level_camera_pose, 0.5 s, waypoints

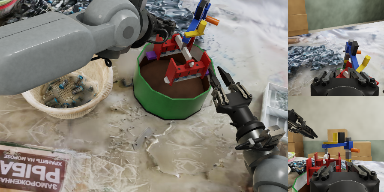R 280 660 550, -35 -1 94, 94 0 35, 27. L 144 588 628, 48 55 69, 86 -16 -48, 31. Camera 851, 12 82 56, 99 -14 0
R570665387465499594594500535027 L536647407548555569586484452031

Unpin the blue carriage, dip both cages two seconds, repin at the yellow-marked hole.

R570665387465500594594500535028 L554641416533565568591498458032
